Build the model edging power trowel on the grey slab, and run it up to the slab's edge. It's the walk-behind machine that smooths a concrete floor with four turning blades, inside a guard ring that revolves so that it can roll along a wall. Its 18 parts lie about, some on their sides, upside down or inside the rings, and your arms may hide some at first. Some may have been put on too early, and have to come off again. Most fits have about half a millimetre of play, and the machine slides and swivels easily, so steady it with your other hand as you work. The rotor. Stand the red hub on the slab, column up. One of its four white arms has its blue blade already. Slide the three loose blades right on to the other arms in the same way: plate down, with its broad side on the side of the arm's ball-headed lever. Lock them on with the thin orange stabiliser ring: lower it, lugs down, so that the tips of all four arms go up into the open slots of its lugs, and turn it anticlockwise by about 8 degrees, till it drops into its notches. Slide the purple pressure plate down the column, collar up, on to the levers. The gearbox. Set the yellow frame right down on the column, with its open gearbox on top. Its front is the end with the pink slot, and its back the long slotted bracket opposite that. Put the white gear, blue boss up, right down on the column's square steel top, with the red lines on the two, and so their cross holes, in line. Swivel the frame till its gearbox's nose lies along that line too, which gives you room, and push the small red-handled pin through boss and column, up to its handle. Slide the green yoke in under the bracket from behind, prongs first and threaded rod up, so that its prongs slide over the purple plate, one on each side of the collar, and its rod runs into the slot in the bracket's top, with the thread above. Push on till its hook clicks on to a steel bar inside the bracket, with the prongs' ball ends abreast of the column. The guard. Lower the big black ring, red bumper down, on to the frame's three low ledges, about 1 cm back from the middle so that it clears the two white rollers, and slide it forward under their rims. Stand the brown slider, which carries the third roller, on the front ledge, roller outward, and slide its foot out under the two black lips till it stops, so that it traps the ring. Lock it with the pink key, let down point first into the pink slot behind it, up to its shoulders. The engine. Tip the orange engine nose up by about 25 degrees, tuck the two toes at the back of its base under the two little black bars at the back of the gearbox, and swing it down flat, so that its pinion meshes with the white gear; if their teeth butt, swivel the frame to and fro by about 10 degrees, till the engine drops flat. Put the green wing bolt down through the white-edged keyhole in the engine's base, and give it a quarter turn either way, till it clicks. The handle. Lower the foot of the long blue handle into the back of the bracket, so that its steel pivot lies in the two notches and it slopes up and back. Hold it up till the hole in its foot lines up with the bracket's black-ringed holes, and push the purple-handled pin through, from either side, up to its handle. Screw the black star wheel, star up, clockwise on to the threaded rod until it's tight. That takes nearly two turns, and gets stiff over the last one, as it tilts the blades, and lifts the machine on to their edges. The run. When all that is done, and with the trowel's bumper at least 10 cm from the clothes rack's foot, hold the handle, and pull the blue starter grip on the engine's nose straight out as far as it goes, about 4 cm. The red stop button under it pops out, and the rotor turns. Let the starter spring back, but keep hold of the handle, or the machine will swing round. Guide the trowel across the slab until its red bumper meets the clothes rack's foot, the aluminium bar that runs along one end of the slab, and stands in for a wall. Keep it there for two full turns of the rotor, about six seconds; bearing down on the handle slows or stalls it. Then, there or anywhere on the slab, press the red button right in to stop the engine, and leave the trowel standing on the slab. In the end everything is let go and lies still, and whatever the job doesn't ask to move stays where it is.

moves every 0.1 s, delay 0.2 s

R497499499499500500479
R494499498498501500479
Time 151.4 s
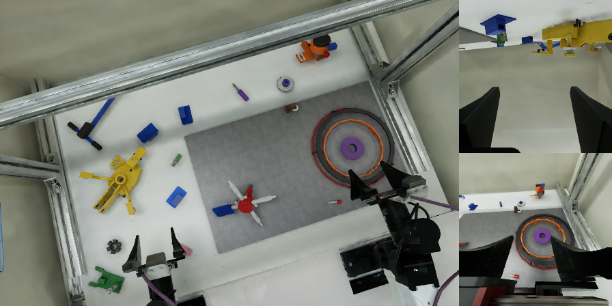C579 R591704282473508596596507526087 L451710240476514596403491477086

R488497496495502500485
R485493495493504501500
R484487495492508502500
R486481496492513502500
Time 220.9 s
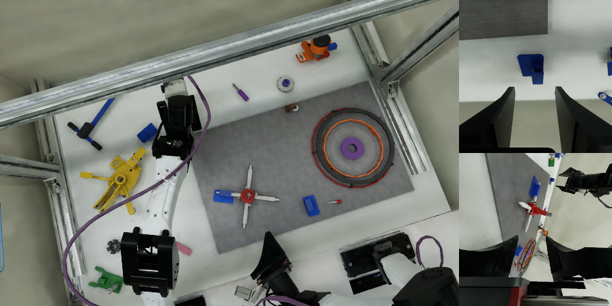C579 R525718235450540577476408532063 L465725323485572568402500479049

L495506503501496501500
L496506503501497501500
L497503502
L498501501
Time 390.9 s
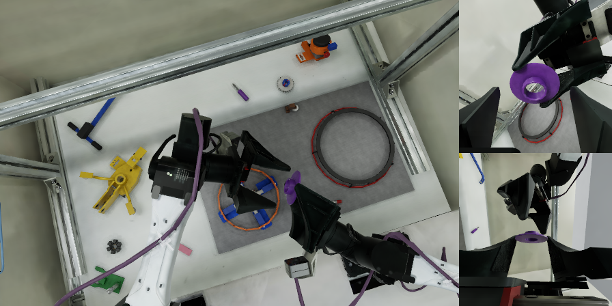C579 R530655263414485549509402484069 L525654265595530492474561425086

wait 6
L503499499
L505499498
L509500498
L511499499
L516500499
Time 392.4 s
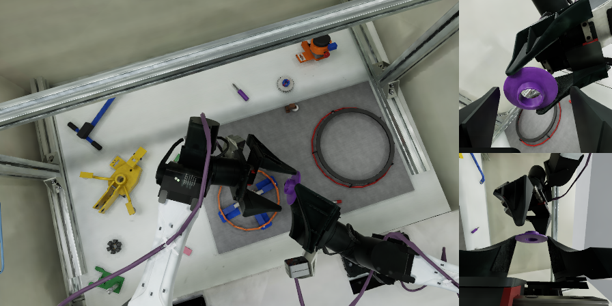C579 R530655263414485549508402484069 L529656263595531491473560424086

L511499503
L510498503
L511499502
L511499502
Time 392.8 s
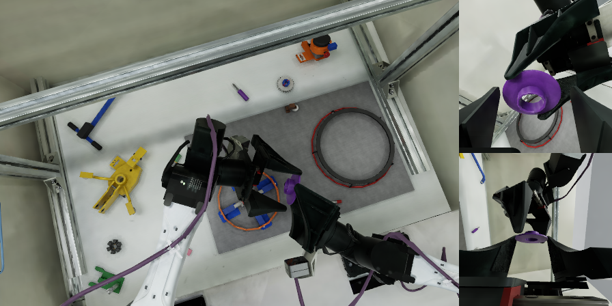C579 R530656263414485549508402485069 L531657263595531492474561425086

L509498502
L507497502
L504496502
L503496502
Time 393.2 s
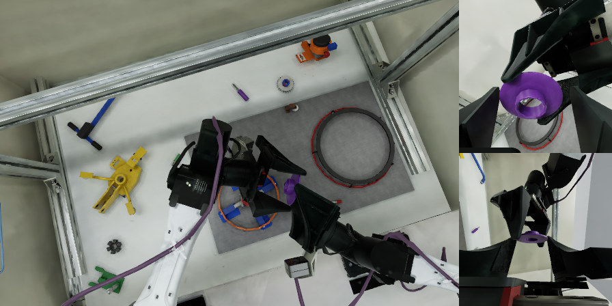C579 R530656263414485549508402485069 L533657263595531492474560425086

L503496501
L503496501
L502497501
L502498500
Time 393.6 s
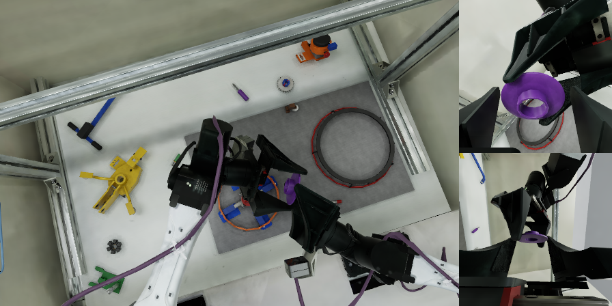C579 R530656263414485549508402485069 L534657264595531493474561425086

hold
hold
hold
hold
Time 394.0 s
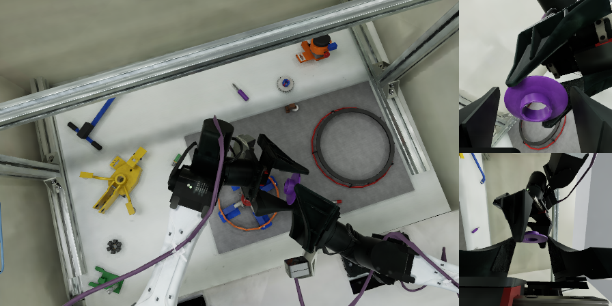C579 R530656263414485549508402485069 L534656264595531494475562426086

L500501500499500500460
L500500500500500500460
L500500500500500500460
L500500500500500500460
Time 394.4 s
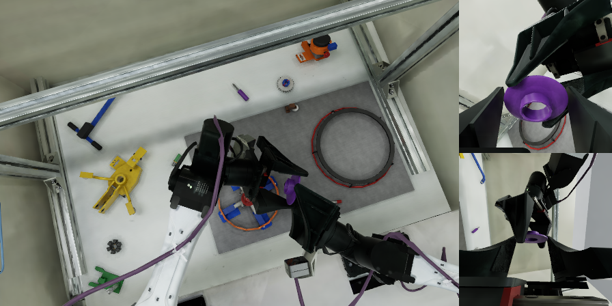C579 R530656263414485549508402485069 L534656264595531494475562426072

L499500500500500500460
L500500500500500500460
hold
hold
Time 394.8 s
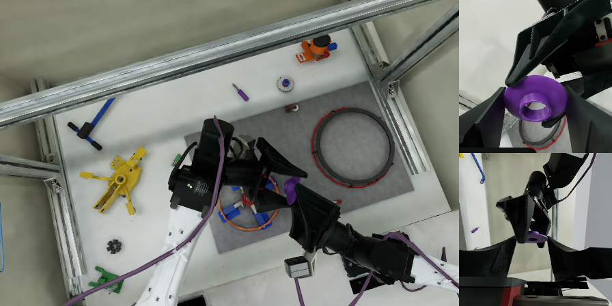C579 R530656263414485549508402484069 L534656264595531494475562426069

hold
hold
R500500500500500500518
R500500500500500500518
R500500500500500500517
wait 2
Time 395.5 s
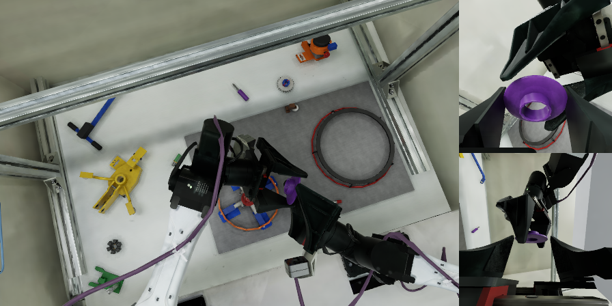C579 R530656263414485549508402484085 L534656264595531494475562426069

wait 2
R501500499
R502500498
R508501495
R514503491500499500500
R522507485499500499500
R527512482498502499500
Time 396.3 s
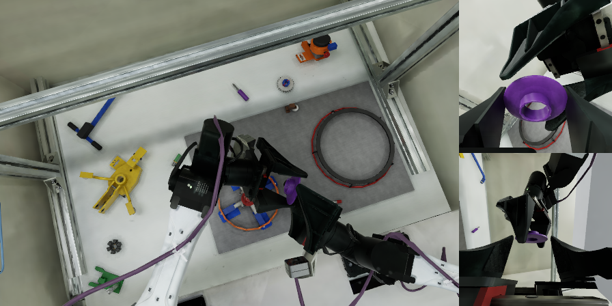C579 R530656263414485548508402484086 L534656264595531494475562426069

R521524483494507497500
R514535487491511495500
R505546492488518493500
R503552496486523493500
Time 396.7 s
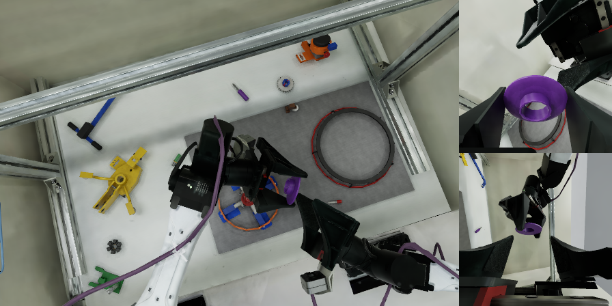C579 R537656255413483547512402486086 L534656264595531494475562426069

R503553498485526494500
R507548499484529498500
R512530504487525503500
R513525502487525506500
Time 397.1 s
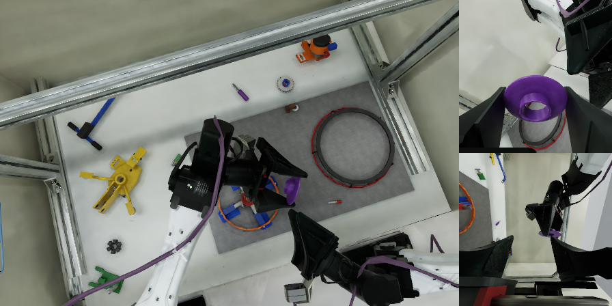C579 R533673249419500558497400495086 L534656264595531494475562426069

R510524499486526507500
R507517498489521507500
R504518494489519505500 L501505500503500503490
R507520496489520505500 L503511500507500506490
